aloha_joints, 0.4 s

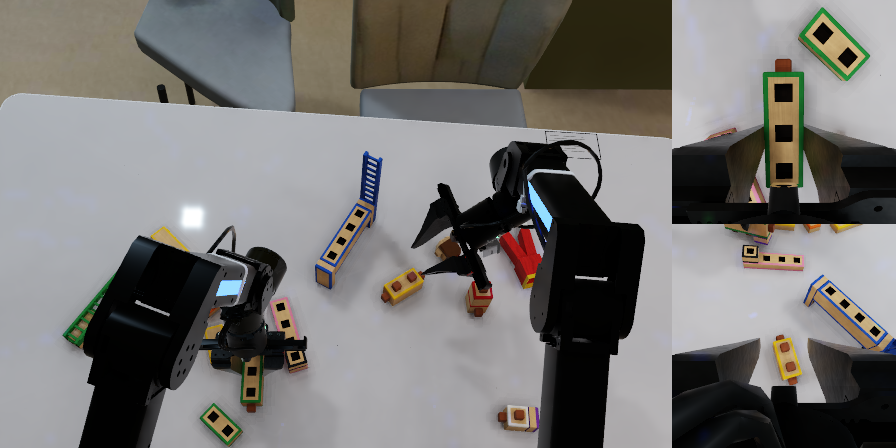R joints -4 146 117 -70 -40 63, 451 -168 150, -11 69 -72, 96 25 10, 45. L joints -23 138 78 -37 6 -20, 315 101 43, -19 1 -98, 4 100 0, 31. Camera 6 -11 1023, 50 -2 -86, -4 -100 1
[-0.407, 2.415, 1.365, -0.643, 0.098, -0.343, 0.37, -0.066, 2.555, 2.046, -1.218, -0.695, 1.096, 0.54]

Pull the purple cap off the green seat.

[-0.406, 2.436, 1.370, -0.620, 0.095, -0.343, 0.00, -0.066, 2.555, 2.046, -1.218, -0.695, 1.096, 0.55]
